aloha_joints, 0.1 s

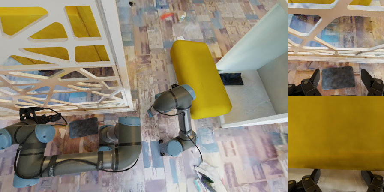R joints -71 -133 -131 2 18 94, 538 -476 27, 33 -90 -28, -94 -29 -18, 87. L joints -1 -61 -102 -106 62 86, 267 517 427, 50 -1 -87, 3 -100 3, 87. Camera 71 -1 1217, 33 -6 -94, -9 -100 4
[-0.023, -1.071, -1.782, -1.847, 1.080, 1.501, 1.00, -1.238, -2.321, -2.294, 0.032, 0.311, 1.633, 1.00]

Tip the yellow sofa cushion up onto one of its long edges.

[-0.023, -1.071, -1.782, -1.847, 1.080, 1.501, 1.00, -1.239, -2.284, -2.289, -0.084, 0.313, 1.659, 1.00]
